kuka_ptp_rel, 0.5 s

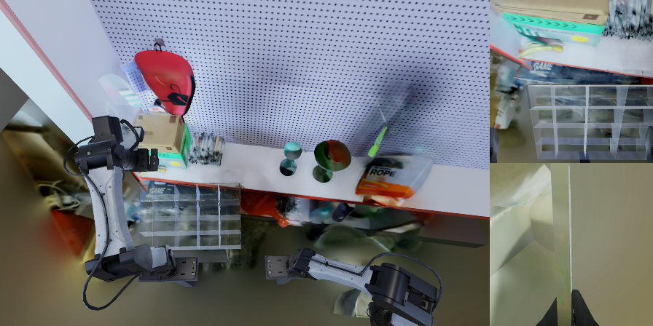R joints -122 131 60 -13 -6 -25, -167 -541 201, 4 -14 -99, -99 10 -5, 5. L joints 13 76 99 -84 5 11, 273 278 651, 49 2 -87, 1 -100 -1, 97. Camera -155 -42 1314, 53 -1 -85, -2 -100 0

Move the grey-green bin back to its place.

R: PTP_REL {A1 -0.09, A2 -0.35, A3 -0.80, A4 0.95, A5 -0.09, A6 0.05}
R: GRIP(0.0)
L: GRIP(97.8)
